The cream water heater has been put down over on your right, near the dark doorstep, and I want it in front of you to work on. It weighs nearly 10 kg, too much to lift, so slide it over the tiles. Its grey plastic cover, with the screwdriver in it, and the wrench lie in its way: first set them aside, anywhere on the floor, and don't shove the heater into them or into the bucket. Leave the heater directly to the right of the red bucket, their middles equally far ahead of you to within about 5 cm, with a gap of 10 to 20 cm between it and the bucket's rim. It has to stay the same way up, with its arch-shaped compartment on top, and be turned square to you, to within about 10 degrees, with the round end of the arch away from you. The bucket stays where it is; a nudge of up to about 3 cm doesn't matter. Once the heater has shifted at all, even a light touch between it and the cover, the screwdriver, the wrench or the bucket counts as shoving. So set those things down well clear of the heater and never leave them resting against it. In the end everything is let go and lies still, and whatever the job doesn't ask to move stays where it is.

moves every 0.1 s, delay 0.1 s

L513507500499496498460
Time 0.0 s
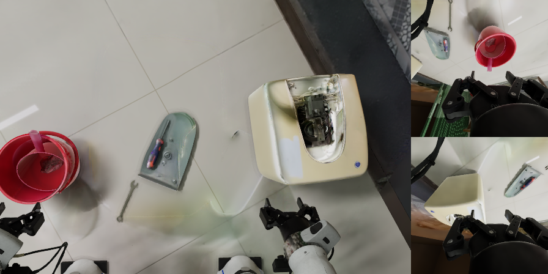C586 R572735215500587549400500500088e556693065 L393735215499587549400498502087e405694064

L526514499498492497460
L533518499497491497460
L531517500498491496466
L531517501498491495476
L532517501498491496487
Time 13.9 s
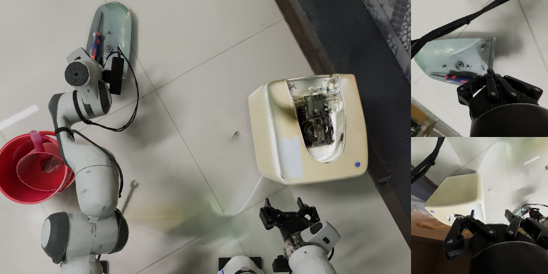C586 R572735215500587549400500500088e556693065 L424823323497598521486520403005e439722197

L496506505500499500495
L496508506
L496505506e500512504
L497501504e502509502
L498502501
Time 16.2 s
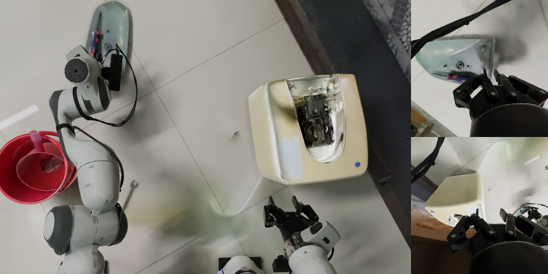C586 R572735215500587549400500500059e556693065 L422828326497598521487520403031e438729199

R500500500500500500487
hold
hold
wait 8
L500485497
L501471494
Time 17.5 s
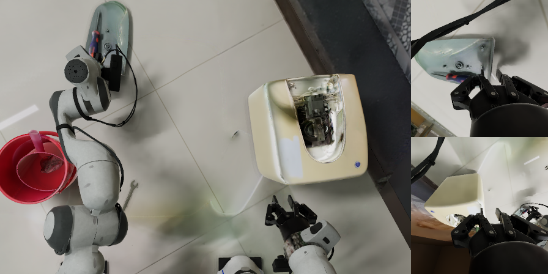C586 R572735215500587549400500500041e556693065 L422828326497598521487521403040e438728199

L502461490
L501476491
R487506499499501500500 L499481492
R474513498497502501500 L499476491
R466517497497503501500 L500462488
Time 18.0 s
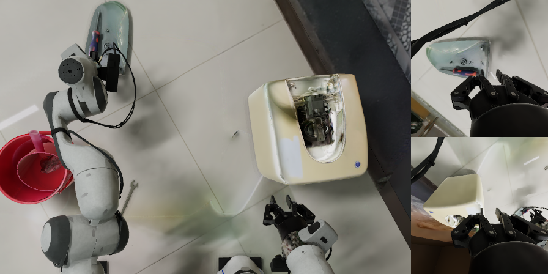C586 R568736215500588547400499500041e556693065 L423814323497598522487521403040e440719195

R480509498 L501474489
R481508498499502500500 L499481490500504501500e507487488
R474512498497502501500 L498478490502508502500e509484485
R466517497497502501500 L499465486504509502500
R479510499 L500476488502505501500
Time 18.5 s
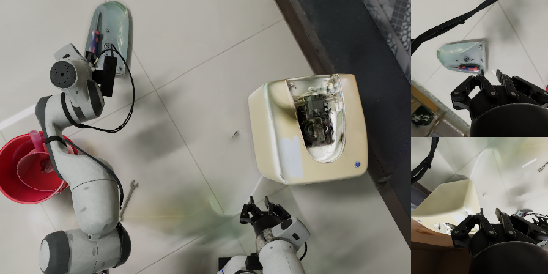C586 R555743214501590543400499504041e556693065 L423799319497597524479523405040e443709188

R481509499499502500500 L497481487502505501500
R475512498497503501500 L497478488503509502500
R466517497496503501500 L498466482504510502500
R479510499 L499477485502506501500
R480508500499501500500 L498482488502506502500
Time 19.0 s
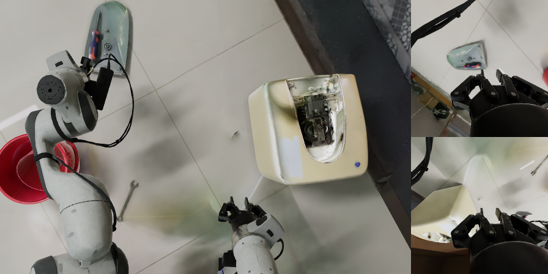C586 R542749212501592539400498508041e556691067 L422784312499595530466528410040e443696178

R475512498498502501500 L497478488503509503500
R466517498497503501500 L499466482504510502500
R480510500 L499477485502506500500
R480508500498501500500 L497483486502507501500
R475511498497502501500 L496479485503510503500e494484479
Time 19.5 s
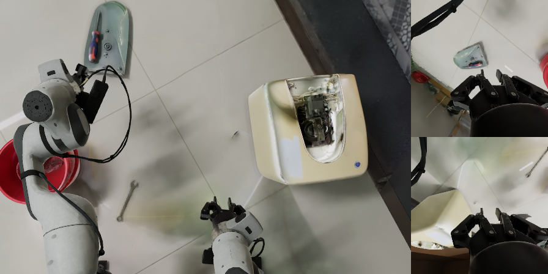C586 R530755211502593536401498511041e556687071 L421772306500594535453531418040e439685168

R466516497496503501500 L497468478504511502500e487476469
R479510500 L498480484502506501500
R480509499499502500500 L496485484502506502500
R474512498498502501500 L495482481503510503500
R465517497497502501500 L496473472504512501500
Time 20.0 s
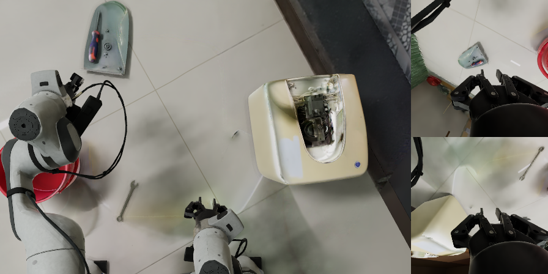C586 R518761210502595531401497515041e554683077 L420761298502591540439533428040e434678157

R480510501 L494485481502507500500
R481509500498502500500 L496489484502505501500
R488505499 L498493490502504503500
R478510498498502500500 L498491484502506501500
R489505501 L493494487501505501500
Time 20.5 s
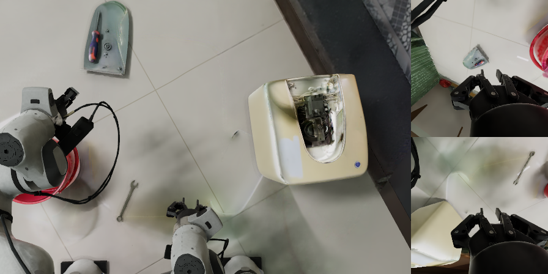C586 R506767209502596527402497518041e552678084 L417753289506589544429535439040e423670145

R480510499498501500500 L496487480503508501500
R488506500 L497491485502505502500
R479510499498502501500 L495489479503506501500
R475512500498503501500 L493492474503510502500
R466516498497503501500 L487487467504511501500
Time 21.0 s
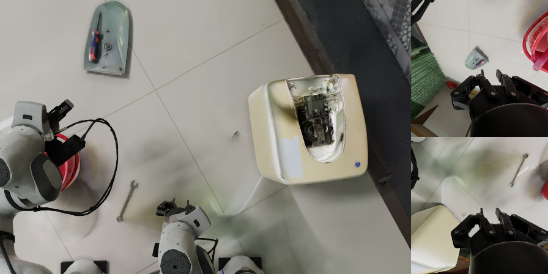C586 R497771207502597524402497521041e549675090 L415748281509587548421536450040e428669136

R480510501 L495493478502507501500
R483510501498502500500 L496495479502507501500
R477514498498502500500 L490496474503509502500
R467519498497502501500 L487493464504510502500
R482511502 L496496476502507501500
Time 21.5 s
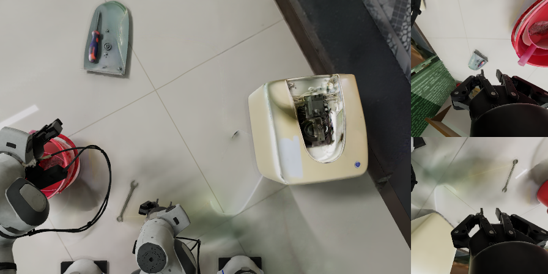C586 R484778206502598519403497524041e545671100 L409744267514585551413536465040e433671122

R484512501498502500500 L495498478502507501500e499502480
R478517497498503500500 L490498474503509501500
R470523496497503500500 L486496464503510501500
R483514502 L494497476502507501500
R485514501498502500500 L495497479502507501500
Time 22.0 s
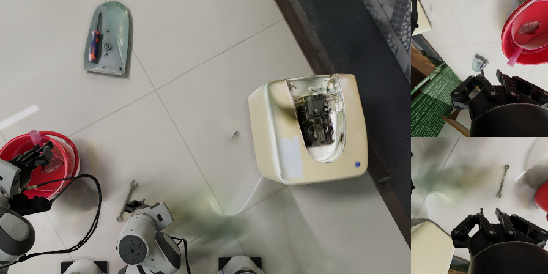C586 R473787205502599515404498528041e541669115 L404741253520582553408535480040e436673108

R481519498498502500500 L491498474503509502500
R474526496497502501500 L487496464504510502500
R484516502498502501500 L494497476502507501500
R486517501498502501500 L495498479501507501500
R482521497498502500500 L490497474502509502500
